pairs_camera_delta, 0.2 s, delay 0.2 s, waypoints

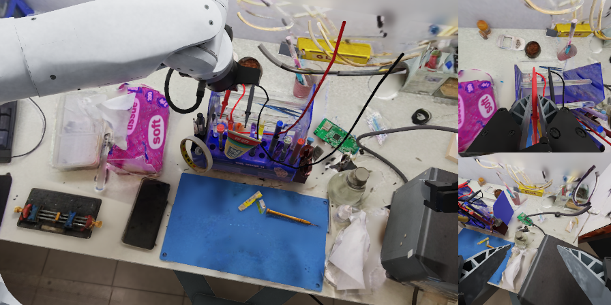R 345 45 551, -3 -19 98, 100 -7 2, 82. L -3 -122 696, 16 12 98, 97 15 -18, 9. Camera 790, 0 -39 -92

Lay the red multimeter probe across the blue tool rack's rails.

L: position x=+2 y=+2 z=+10 rotation rx=+0.0 ry=-0.1 rz=+0.1 grip=-5
